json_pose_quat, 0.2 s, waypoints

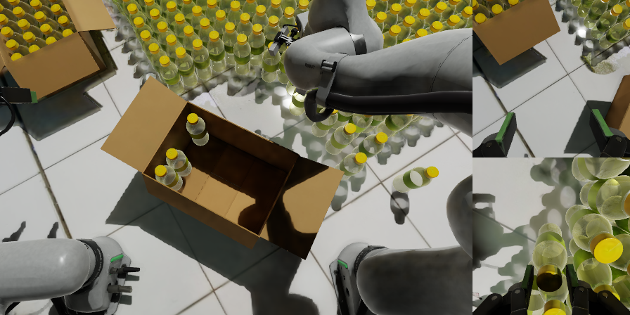R 498 -213 162, -1 0 -100, 90 -44 -1, 45. L 343 445 370, 44 -2 -90, 3 -100 4, 90. Camera 57 -47 925, 28 3 -96, 2 -100 -3
{"right": {"position": [0.498, -0.213, 0.162], "rotation": [0.005, -0.848, -0.529, 0.004], "gripper": 0.045}, "left": {"position": [0.343, 0.445, 0.370], "rotation": [0.015, 0.974, 0.021, 0.226], "gripper": 0.090}}

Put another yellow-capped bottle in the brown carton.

{"right": {"position": [0.497, -0.213, 0.165], "rotation": [0.003, -0.850, -0.526, 0.003]}}
